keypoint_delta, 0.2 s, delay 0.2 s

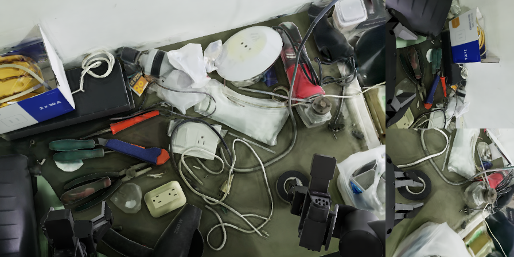R 271 1150 168, 12 87 48, 98 -3 -19, 38. L -250 1065 119, -9 59 80, 99 0 11, 107. Camera 1199, 0 96 26, 100 0 0

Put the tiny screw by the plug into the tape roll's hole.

R508483515487500492469501514
